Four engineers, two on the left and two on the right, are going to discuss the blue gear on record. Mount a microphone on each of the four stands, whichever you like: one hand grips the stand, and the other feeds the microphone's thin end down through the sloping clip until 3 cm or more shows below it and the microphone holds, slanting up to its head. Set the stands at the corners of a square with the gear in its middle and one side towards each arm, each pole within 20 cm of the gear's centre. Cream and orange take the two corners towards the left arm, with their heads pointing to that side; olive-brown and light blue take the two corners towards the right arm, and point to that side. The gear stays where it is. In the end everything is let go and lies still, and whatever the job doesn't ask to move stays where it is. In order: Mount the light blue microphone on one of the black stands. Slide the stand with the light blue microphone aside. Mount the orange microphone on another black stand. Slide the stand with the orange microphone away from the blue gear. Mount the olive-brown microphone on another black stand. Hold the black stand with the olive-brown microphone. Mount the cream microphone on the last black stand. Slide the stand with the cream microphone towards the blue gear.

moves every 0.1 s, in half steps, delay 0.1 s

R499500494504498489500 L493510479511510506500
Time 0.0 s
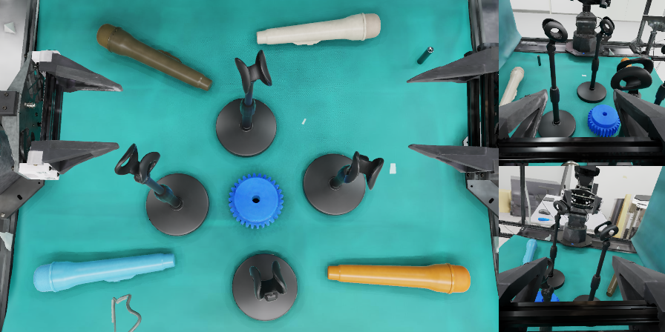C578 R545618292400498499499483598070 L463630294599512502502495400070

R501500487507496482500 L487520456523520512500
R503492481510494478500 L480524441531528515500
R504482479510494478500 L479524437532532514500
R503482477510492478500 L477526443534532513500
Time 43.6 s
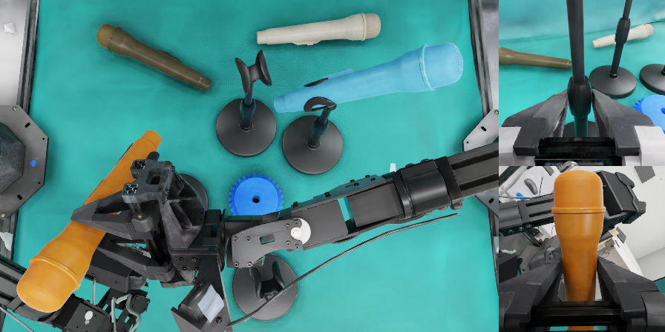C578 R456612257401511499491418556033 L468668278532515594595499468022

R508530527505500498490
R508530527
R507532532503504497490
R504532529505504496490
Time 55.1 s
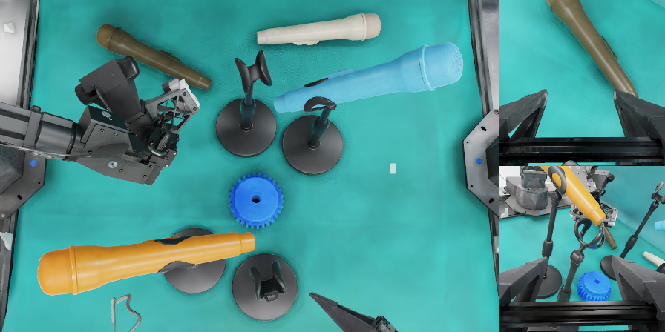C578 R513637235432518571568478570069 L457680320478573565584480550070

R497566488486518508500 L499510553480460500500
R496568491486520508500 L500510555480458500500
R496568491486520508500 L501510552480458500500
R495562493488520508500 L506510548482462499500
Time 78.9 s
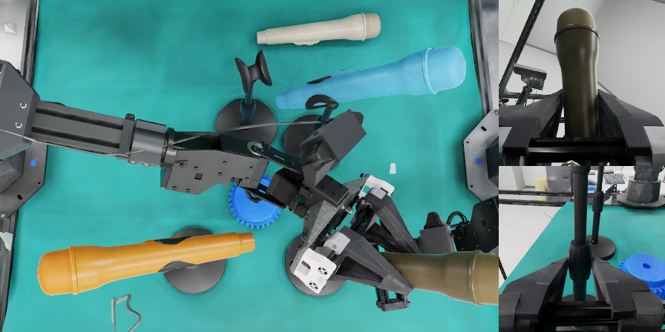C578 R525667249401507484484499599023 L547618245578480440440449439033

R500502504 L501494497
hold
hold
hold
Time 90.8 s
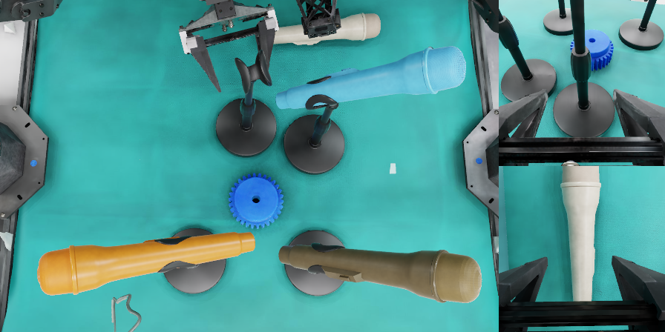C578 R536683354528596503508501400070 L500669317523541412403499474070

hold
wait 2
R509526500 L503502488
R514546498502498499500 L505502476
R521556497 L506502469
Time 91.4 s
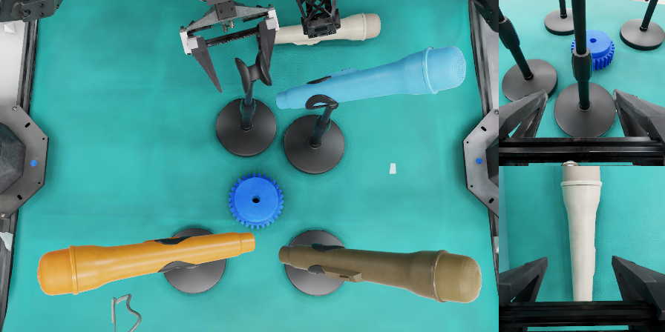C578 R537685354527596504509502400070 L501670316524541412404500474070

R520552496 L502500471
R518548496 L501496473
R518544496 L502492475
R516542497 L501490478
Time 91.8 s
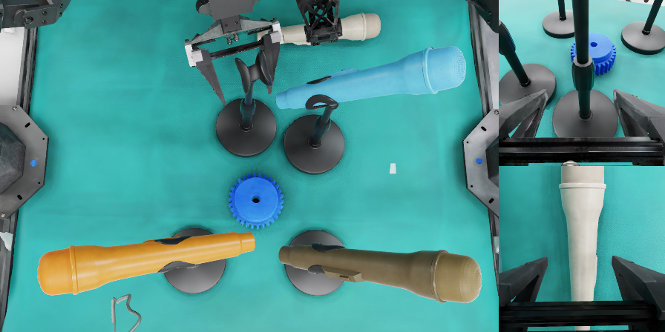C578 R538691355526597505510503400070 L502672311523541412403499474070

R518542496 L499488478
R517542495498500495500 L498486481
R517542495498500495500 L498482481
R517544495497502493500 L501480482
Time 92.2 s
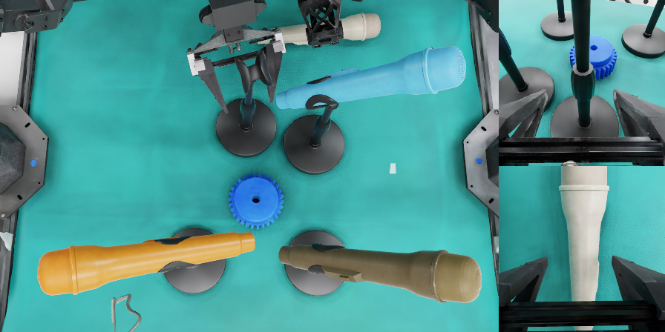C578 R539693355525597506510504401070 L503672308523541411403498474070

R517542495497502493500 L500482485
R517536495497502493500 L498482490
R515528494497500493500 L495482493
R515528494495500493500 L497482497
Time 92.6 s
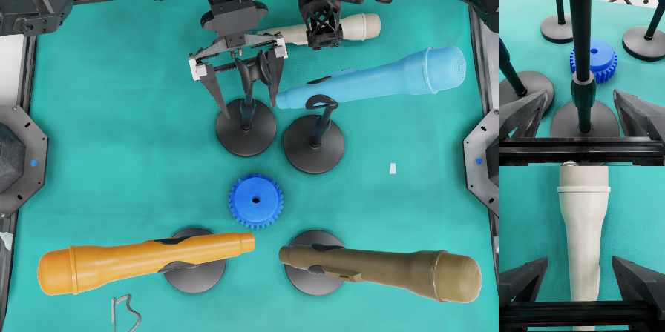C578 R539695355525597506509504400070 L503672306523541411403498474070

R515528494495500493500 L495484498
R515528494495500493500 L497484497
R511518495 L497484497
R505510496 L497488497
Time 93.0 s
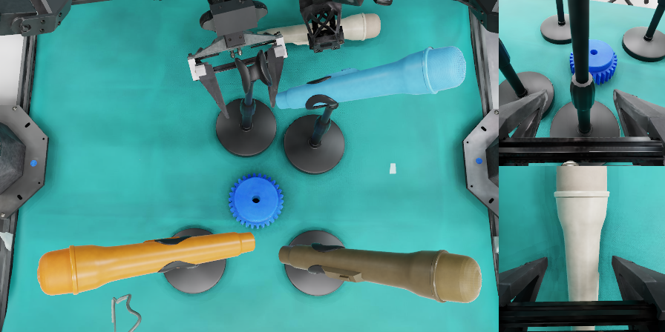C578 R541697355527596504509502400070 L503671306523541412403499474070

R504506498 L497492499
hold
hold
hold
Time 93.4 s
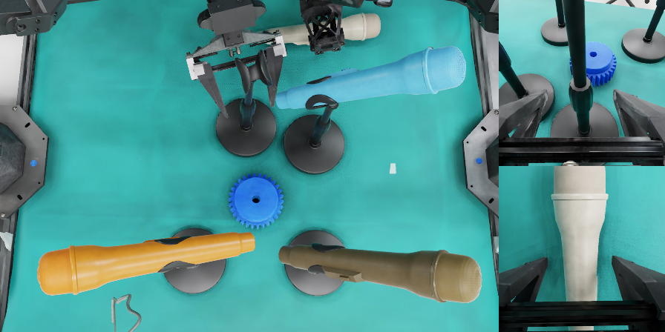C578 R541698354528596504509501400070 L503670306523541412403499474070

hold
R499500498500500500460 L500500500501500502460
R500500500500500500460 L500500500503500501460
R500500500500500500460 L500500500503500501460
R499500498500500500463 L499500498500500500463
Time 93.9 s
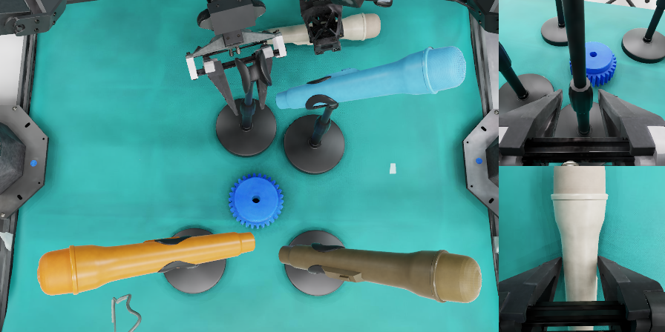C578 R541698354528596504509501400033 L503670306523541412403500474025

R500500500502500499468 L500502500500500500476
R500500500500500500468 L500500500500500500478
R500500500500500500468 L500502500500500500478
L500502500500500500478
R500470500
R499440498
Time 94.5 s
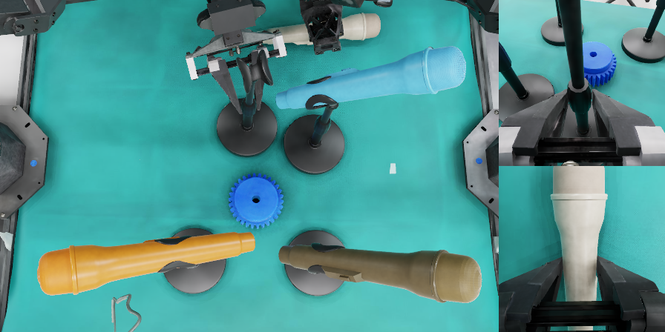C578 R541698354528596503509501400032 L503670306523541412403500474023

R498432501
R502424505505484502490
R512428508505470498490
R520428506507462495490
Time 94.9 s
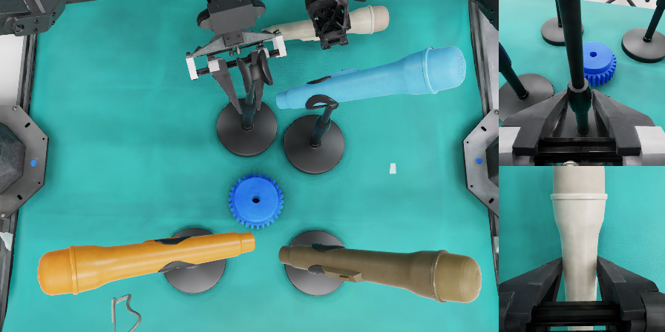C578 R544689355531595505517500401032 L503670306523541412403500474023

R528432503507458490490
R527434497507456490490
R525432498505456491490
R522430495506456493490
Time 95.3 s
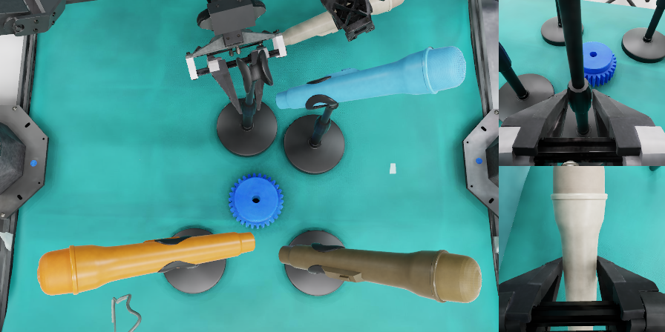C578 R549681356535593514539500408032 L503670306523541412403500474023

R520428496506458493490
R514424492508458492490
R506422489508456492490
R497416488509456496490
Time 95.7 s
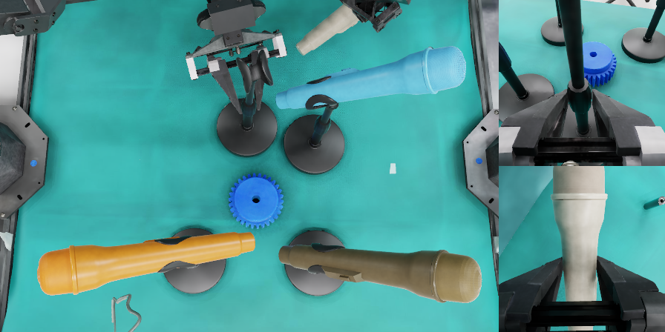C578 R553670356535590525561498421032 L503670306523541412403500474023

R490410487508456499490
R484406488509458500490
R477406488510460502490
R475424493509470505490
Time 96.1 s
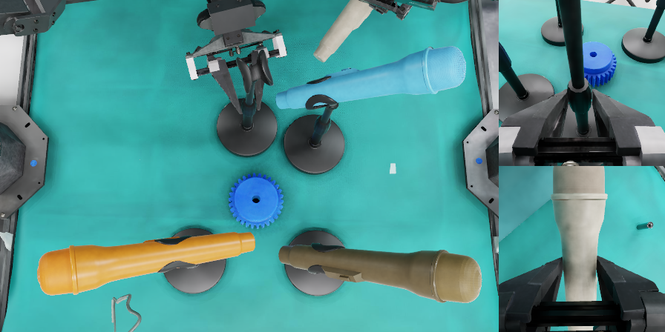C578 R552656354529588537581497442032 L503670306523541412403500474023

R472422495510472507490
R470412496510468509490
R472420497509472509490
R470416496509470511490
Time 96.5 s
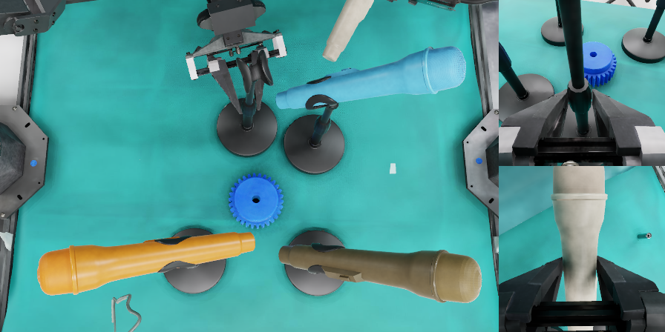C578 R548645354521588543590500457032 L503670306523541412403500474023

R466410498511466510490
R471422498511472510490
R464420498511472510490
R461414500511466510490
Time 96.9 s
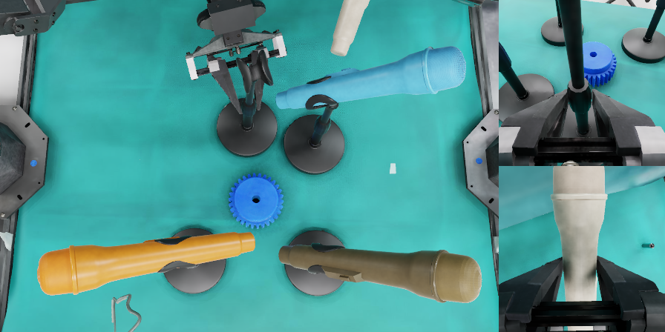C578 R545636354512587548596502472032 L503670306523541412403500474023

R466426502511474510490
R458428499512474512490
R444426501512468512490
R447430499510472513490
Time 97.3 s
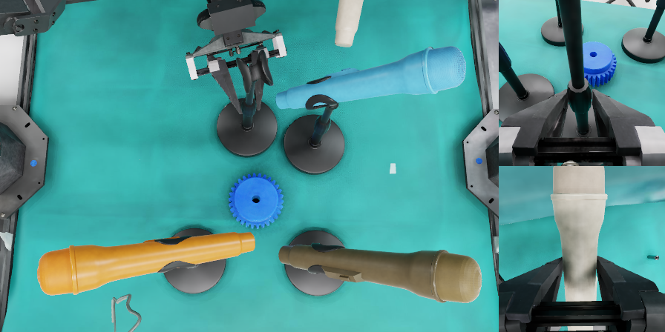C578 R537625354499584554599506491032 L503670306523541412403500474023

R438442499508474514490
R425448498508472514490
R422450497508472514490
R416452493508472514490
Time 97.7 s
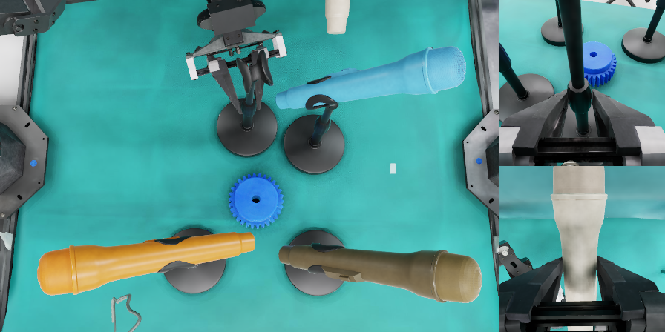C578 R527618355486582556599512507032 L503670306523541412403500474023

R413456491508472514490
R410458490509470516490
R408462484509472516490
R406464480510472517490
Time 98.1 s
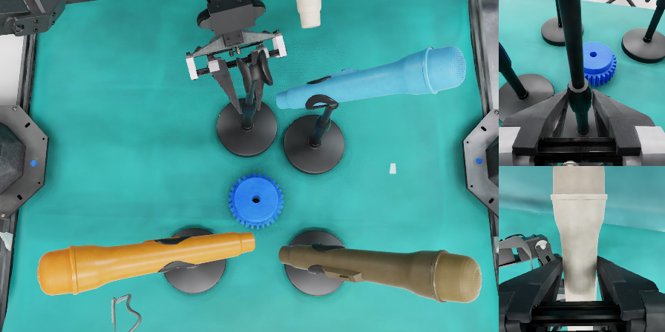C578 R515614354475579555596516521032 L503670306523541412403500474023

R411466476510474517490
R435470481506482515490
R447474480506486513490
R452478480505486511490
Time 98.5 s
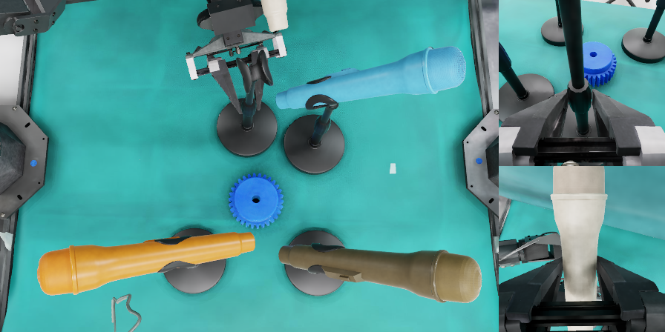C578 R501611352463576554592521534032 L503670306523541412403500474023

R455478478505488511490
R459480477505488511490
R465478480504490509490
R469478485504492509490
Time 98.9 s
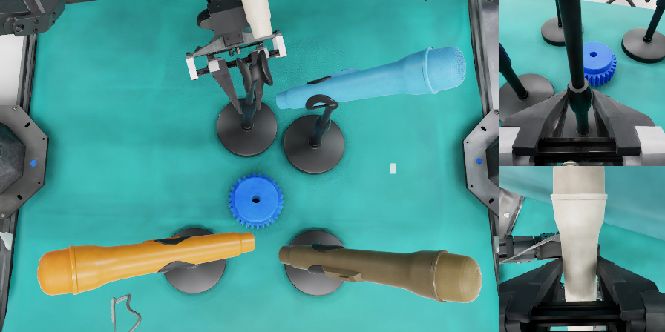C578 R496611349459574553589522539032 L503670306523541412403500474023

R475478487504492509490
R476478486504492509490
R474476485504492509490
R476476486504494509490
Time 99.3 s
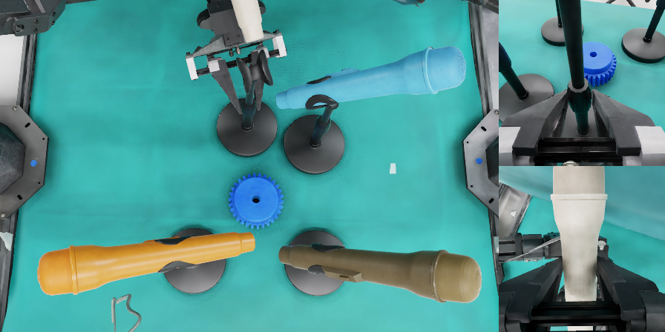C578 R492612348456573552588523542032 L503670306523541412403500474023

R482478488503494507490
R485476491503496507490
R489476494503496507490
R490478493503496507490
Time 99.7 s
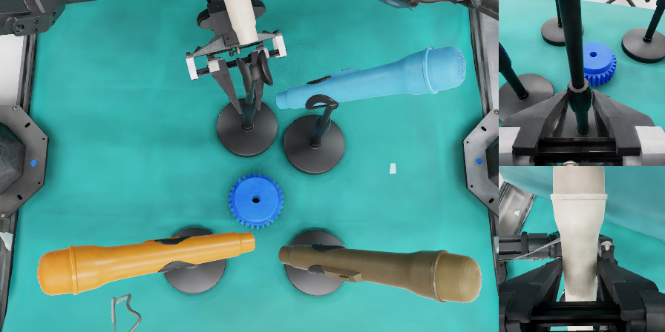C578 R491612347455573552587524543032 L503670306523541412403500474023

R492478492503496507490
R493478494502496505490
R496480495
R498484496
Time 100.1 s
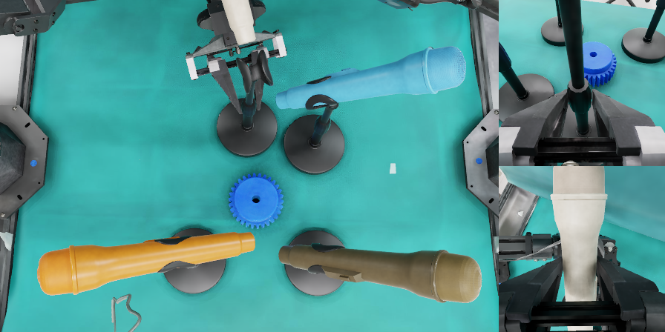C578 R490610347453572552586525544032 L503670306523541412403500474023

R499494498
hold
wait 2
R504502489503500501490
R506506480
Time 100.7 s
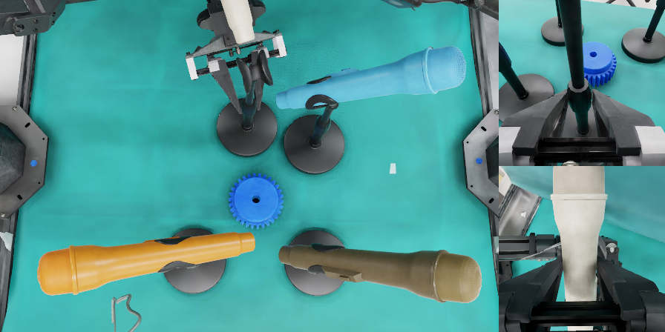C578 R490609346452571552586525545032 L503670306523541412403500474023

R510512469
R515512465
R518514466
R520516465
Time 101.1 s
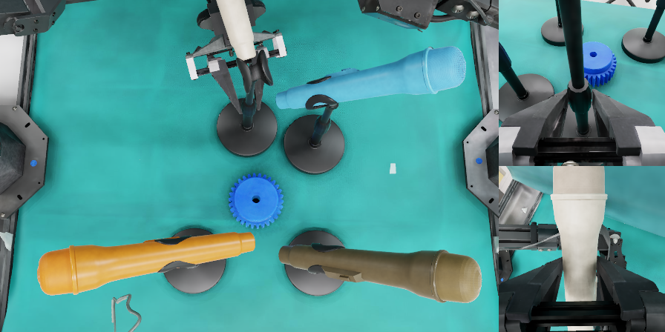C578 R491612341452571552586525545032 L503670306523541412403500474023

R520518465
R519518463
R518522461
R517522460
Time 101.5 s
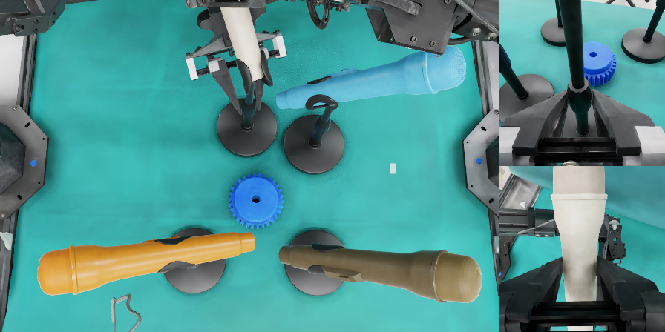C578 R493615336452570552586525545032 L503670306523541412403500474023

R516520462
R514520463
R514518468
R512516473
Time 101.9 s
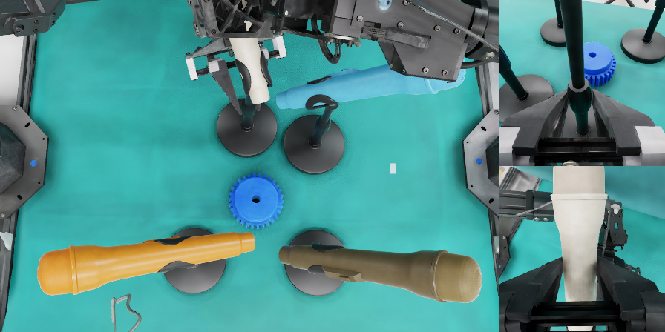C578 R495619329452570552586525545032 L503670306523541412403500475023

R509512476
R509510481
R509510481
R511512480
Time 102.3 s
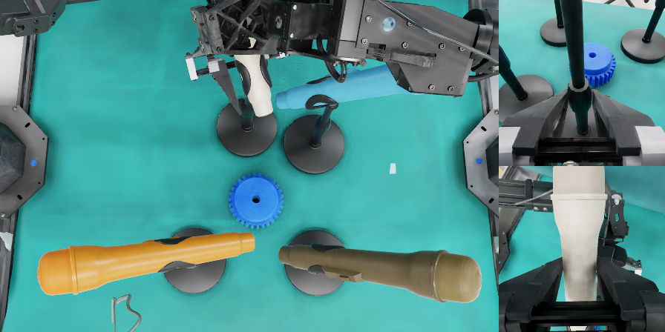C578 R496620327452570552586525545032 L503670306523541412403500475023

R509512481
R507508486
R505506491
R505504491
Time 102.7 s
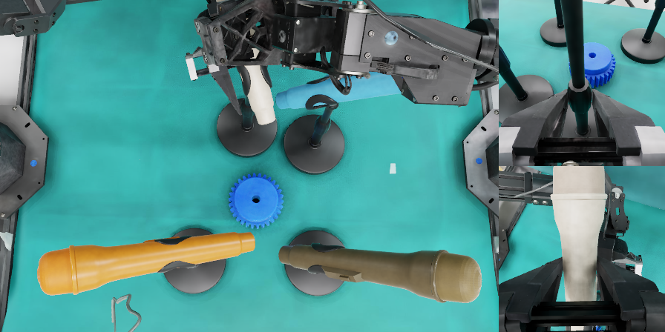C578 R496621325452570552586525545032 L503670306523541412403499475023

R504504494
R504504494
R504504494
R505504496
R501502497
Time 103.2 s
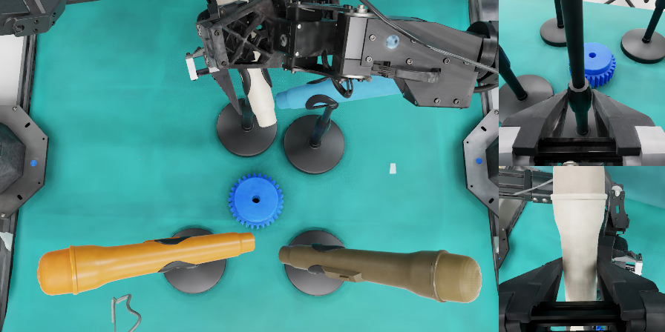C578 R497622324452570552586525545032 L503670306523541412403499475023

hold
hold
hold
R500500500500500500539
R501498502500500500539
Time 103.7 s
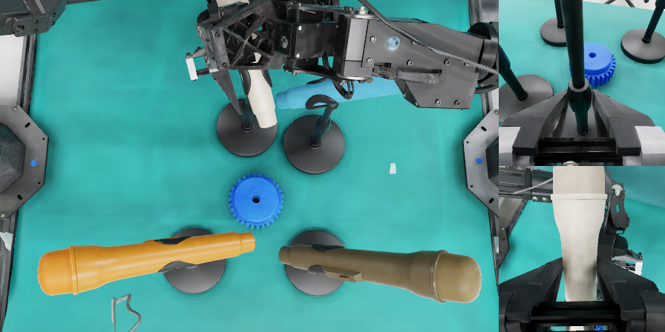C578 R497622324452570552586525545035 L503670306523541412403499475023

R500500500500500500533
R502500504500502500513
R502500505
R502500505
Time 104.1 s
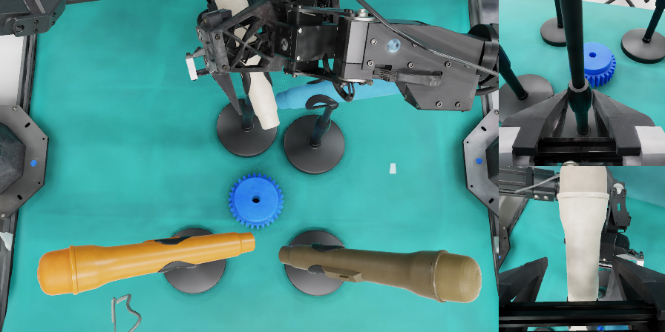C578 R497622323451570552585526545069 L503670306523541412403499474023

R502500505
hold
R517480488
R529460472
R539442459
R523456463
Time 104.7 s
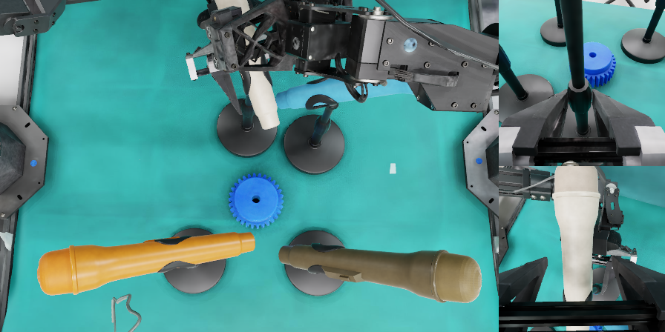C578 R501618321453571553586524544069 L503670306523541412403499474023

R528448474 L500488500
R537442484 L500478500
R541438484 L500472500
R545436482 L490474498500486500490
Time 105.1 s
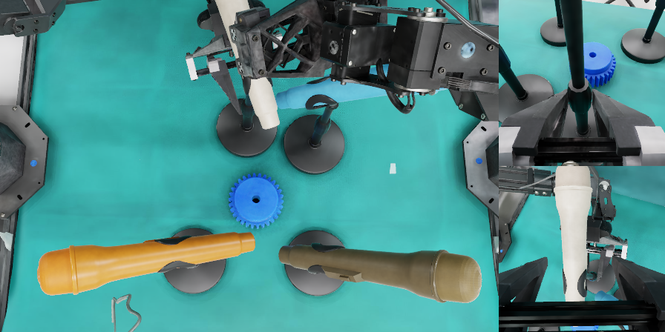C578 R507610317453571553586525544069 L503670306523541412403499474023

R547436482 L482476495502470499490
R529456487 L488474497499476498490
R528460490 L487476501498470496490
R534458492 L484476503498464495490
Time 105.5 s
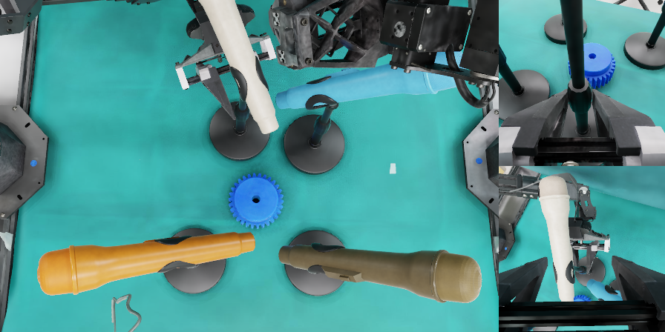C578 R516601315452570553586525544069 L500670304533543416408497462023

R540454491 L478478501499456494490
R540458491 L478476501499456494490
R523474492 L480478500499454494490
R504490494 L480478500498454496490
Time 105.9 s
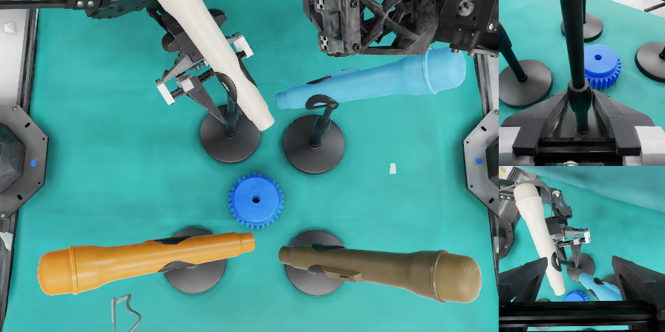C578 R523593315452570553586526543069 L495669303553543427420499440023

R493498494 L478480501498454496490
R491500495 L478482501498454495490
R491500495 L478486499498454495490
R491500495 L479488496497456497490
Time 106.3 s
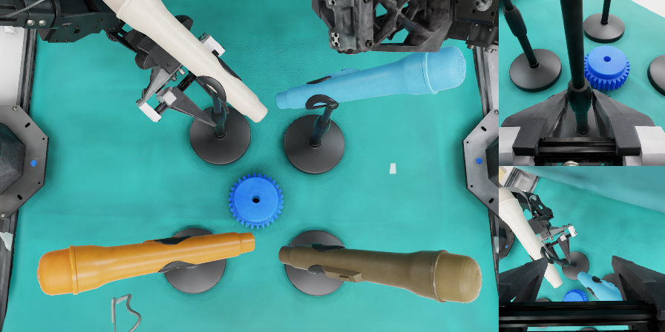C578 R524593314452570553586526544069 L491668304570543442436500423023

R492502497 L480488494497456497490
R492504497 L479488492497458497490
R495506498 L477490493497458497490
R497504499 L476492495497456497490
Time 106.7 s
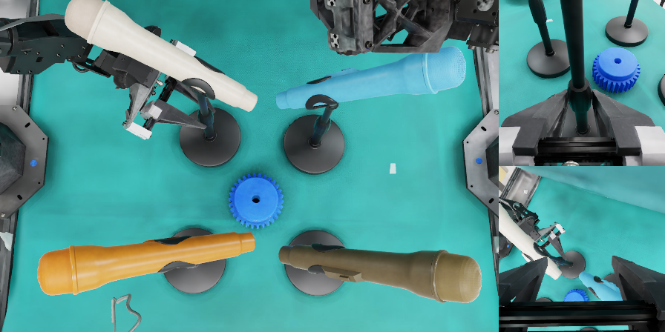C578 R523593314451570552586526544069 L487667304582543463459500409023

L477492493497458497490
L480494494497462497490
L485494496495472498490
L495502498495484498490
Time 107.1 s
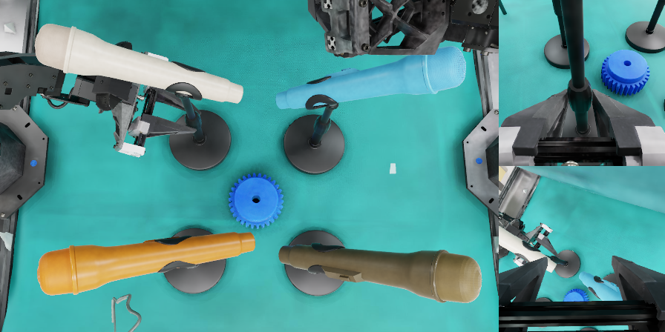C578 R523593314452570553586526544069 L482667303589542483481501402023

L501508502495492498490
L503510501
L504514498
L505520498
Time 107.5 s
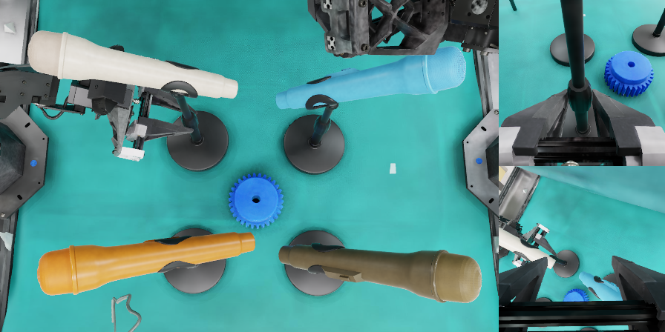C578 R523593314452570553586526544069 L481668303590541488487500401023

L505516498
L504512498
L505506496
L505508496
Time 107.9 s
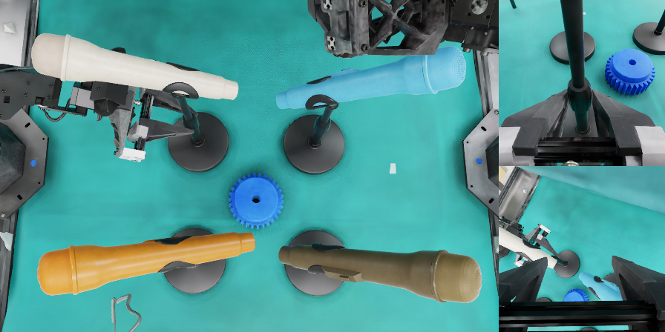C578 R523593314452570553586526544069 L481669303590541488487500401023

L504508498
L503508497
L503504497
hold
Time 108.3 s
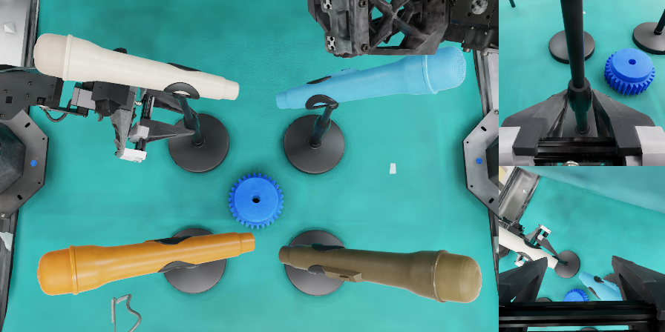C578 R523593314452570553586526544070 L481670303590541487487499401023

hold
hold
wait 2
L502500499502502499540
L502500499500502500540
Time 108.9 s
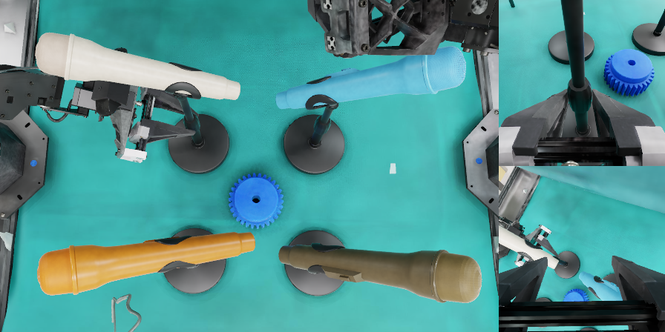C578 R523593314452570553586526544069 L481670303590541487487499401030

L500500500500500500540
L502500504500500500520
L502498504500500500506
hold
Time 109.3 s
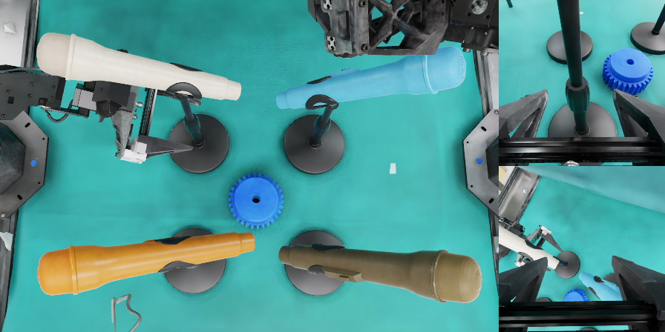C578 R523593314452570553586526544069 L481670302590541486485499401069

hold
hold
L470498507
L446498511
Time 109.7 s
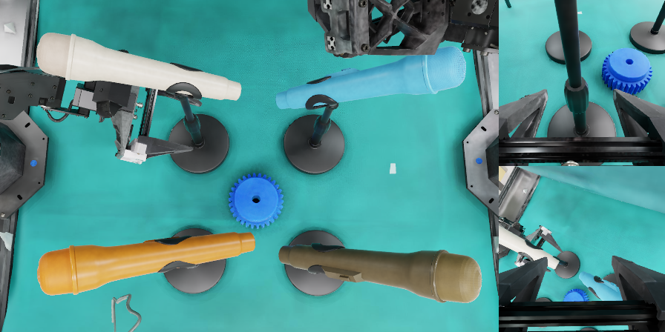C578 R523593314452570553586526544069 L481670302590541485484499401070

L434498514
L439500510
L458504503
L464504498
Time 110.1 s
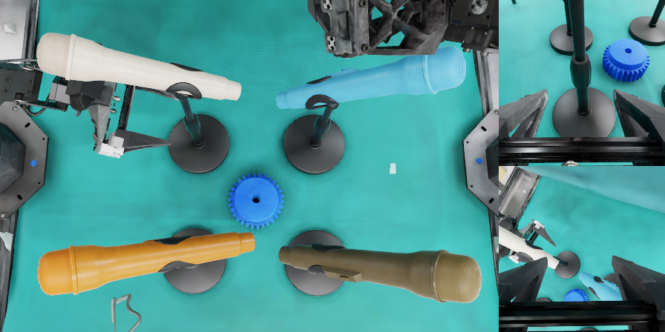C578 R523593314452570553586526544069 L472669305590540486485500401070

L464504494
L465504496
L470504496
L472506495
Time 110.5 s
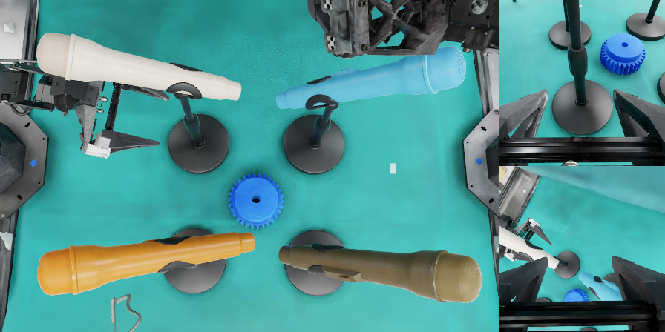C578 R523593314452570553586526544069 L468669304590540486485500401070

L473506494
L474506496
L474506496
L481506497
